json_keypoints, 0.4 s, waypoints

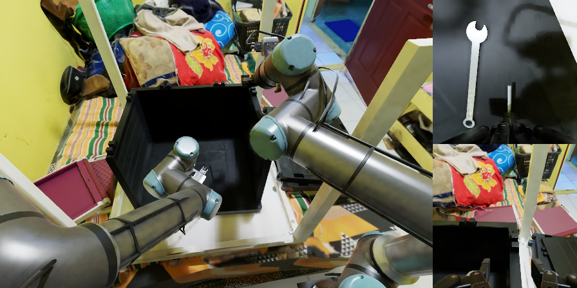R 605 -163 436, 70 -5 -72, -6 -100 2, 55. L 475 152 58, 14 20 -97, -82 58 0, 3. Camera 10 60 871, 63 -9 -77, -14 -99 0
{"right": {"points": [521.1, -156.8, 522.0, 607.0, -125.4, 435.6, 602.6, -200.4, 436.8]}, "left": {"points": [458.2, 127.1, 174.6, 466.0, 158.1, 58.4, 484.7, 144.9, 58.3]}}

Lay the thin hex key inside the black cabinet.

{"right": {"points": [520.9, -156.8, 522.1, 606.7, -125.4, 435.7, 602.4, -200.4, 436.9]}, "left": {"points": [458.9, 128.6, 157.1, 468.1, 159.2, 41.0, 484.4, 147.6, 41.0]}}
